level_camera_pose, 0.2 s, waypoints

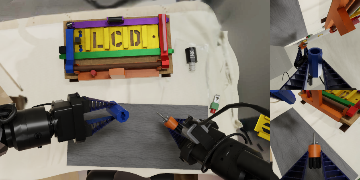R 124 671 -32, -60 69 40, 63 10 77, 30. L -41 617 7, 89 40 22, -5 -41 91, 32. Camera 749, 3 100 10, 100 -3 0
R531668242440569540563510577030 L490654252589540522495459591032

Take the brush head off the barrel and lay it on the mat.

R532672242445571543565505576000 L490654252589540522495459591000
